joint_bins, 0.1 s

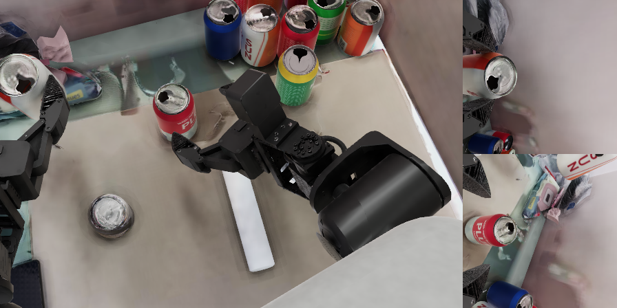R joints -1 -6 23 -120 2 56 11, 493 -6 141, 72 44 -54, 52 -85 0, 92. L joints 8 9 3 -132 8 45 -12, 535 198 264, 94 -25 -25, -26 -97 0, 62. Camera 147 35 885, 33 -9 -94, -27 -96 0

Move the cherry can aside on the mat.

120 129 132 141 122 125 121 255 128 128 128 128 128 128 128 58
